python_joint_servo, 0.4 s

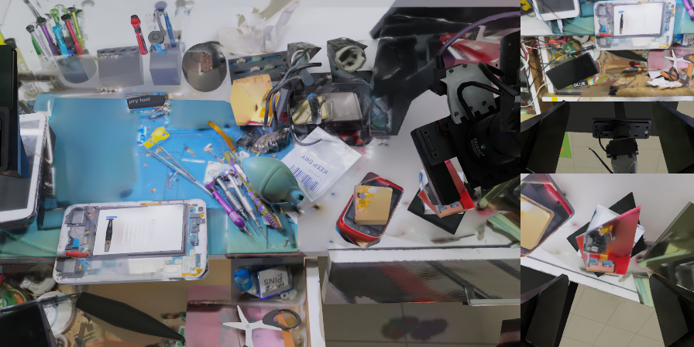R joints -6 103 74 -39 -12 -28, 386 -257 87, 39 16 -91, 39 -92 1, 86. L joints 11 85 110 -88 4 9, 268 273 323, 47 1 -88, 0 -100 -1, 87. Camera -5 -1 721, 54 3 -84, 0 -100 -3
right.servo_j([-0.110, 1.800, 1.299, -0.683, -0.201, -0.483])
right.gripper.move(0.086)
left.servo_j([0.191, 1.475, 1.919, -1.535, 0.078, 0.164])
left.gripper.move(0.087)

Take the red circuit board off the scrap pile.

right.servo_j([-0.124, 1.799, 1.290, -0.661, -0.249, -0.511])
